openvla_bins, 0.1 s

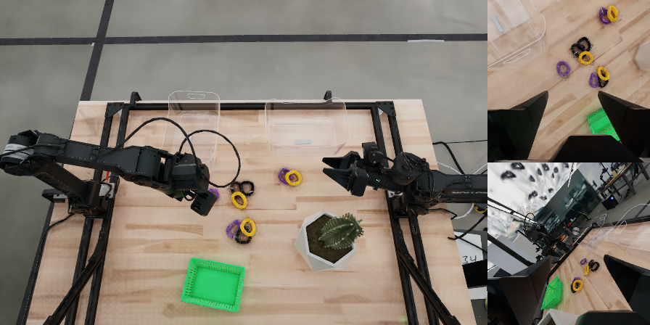R 217 9 888, -97 -22 12, 19 -32 93, 80. L -135 88 918, 29 29 91, 81 43 -40, 80. Camera 1024, -2 -41 -91

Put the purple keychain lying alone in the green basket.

128 128 128 128 128 128 255 129 133 130 131 121 134 255
